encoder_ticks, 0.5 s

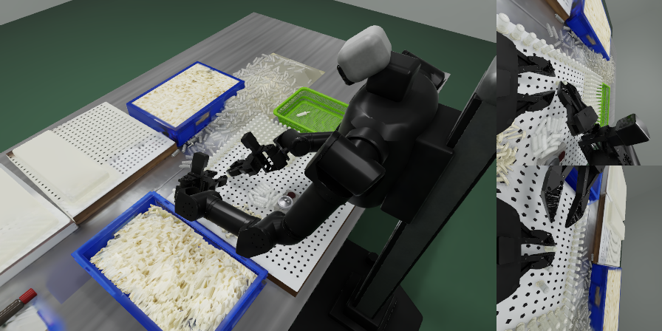R joints -19 -7 48 -91 -41 35 -43, 511 59 35, 77 18 -62, 23 -97 0, 13. L joints -23 20 -7 -66 -10 0 -80, 500 126 70, 14 -85 -50, -99 -16 0, 36. Camera -124 772 1075, 41 -55 -73, -80 -60 0
1827,1963,2593,1010,1585,2442,1564,13,1781,2270,1966,1294,1936,2048,1140,36

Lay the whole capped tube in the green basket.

1791,1936,2590,906,1484,2520,1472,4,1781,2270,1966,1294,1936,2048,1140,36
